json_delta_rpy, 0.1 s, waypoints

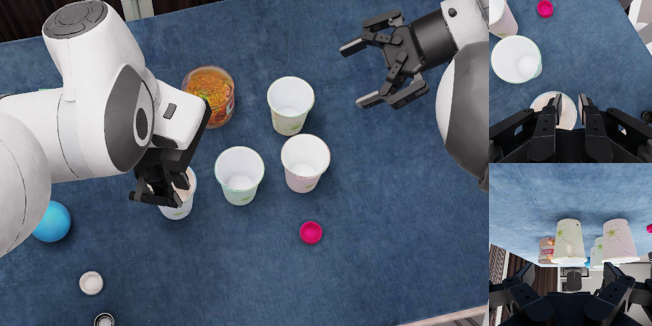R 560 -282 109, 1 87 -50, -100 1 0, 84. L 426 10 127, -20 -19 -96, -85 52 8, 22. Camera 22 -1 1038, 42 -9 -90, -21 -98 0

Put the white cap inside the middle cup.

{"right": {"position": {"x": -1.5, "y": -0.1, "z": 0.8}, "rotation": {"roll": 0.4, "pitch": 0.2, "yaw": 0.2}, "grip": 1.00}, "left": {"position": {"x": -17.2, "y": 92.0, "z": -17.0}, "rotation": {"roll": -7.8, "pitch": 3.0, "yaw": -15.2}}}
